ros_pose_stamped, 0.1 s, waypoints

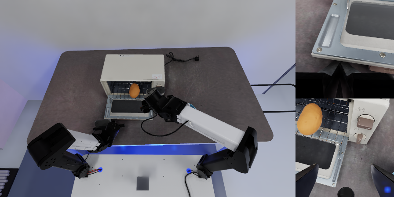R 298 -69 191, 67 13 -73, 21 -98 1, 77. L 280 199 16, 85 12 -51, 14 -99 -1, 0. Camera -108 -38 865, 54 1 -84, 0 -100 -2
right_pose: {position: {x: 0.2985, y: -0.0690, z: 0.1907}, orientation: {x: -0.925, y: -0.100, z: -0.366, w: 0.032}}
right_gripper: {position: 0.0770}
left_pose: {position: {x: 0.2803, y: 0.1989, z: 0.0162}, orientation: {x: -0.867, y: -0.056, z: -0.493, w: 0.040}}
left_gripper: {position: 0.0000}

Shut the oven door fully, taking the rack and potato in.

right_pose: {position: {x: 0.2986, y: -0.0691, z: 0.1911}, orientation: {x: -0.925, y: -0.101, z: -0.366, w: 0.034}}
right_gripper: {position: 0.0778}
left_pose: {position: {x: 0.2804, y: 0.1991, z: 0.0162}, orientation: {x: -0.866, y: -0.059, z: -0.494, w: 0.039}}
